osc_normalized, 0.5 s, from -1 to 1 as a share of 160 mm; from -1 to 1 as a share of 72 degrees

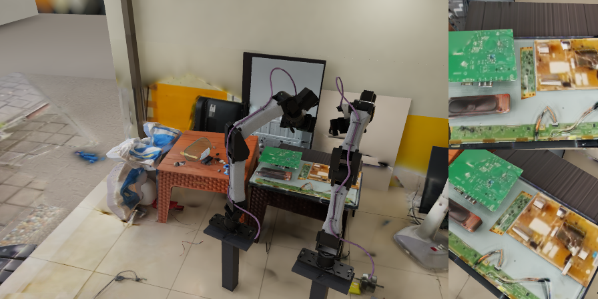R 392 -93 351, 54 52 -67, 69 -72 0, 89. L 333 67 351, 74 10 -67, 13 -99 0, 88. Camera -1042 -399 1039, 74 45 -49, 52 -85 0

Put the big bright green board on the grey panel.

done
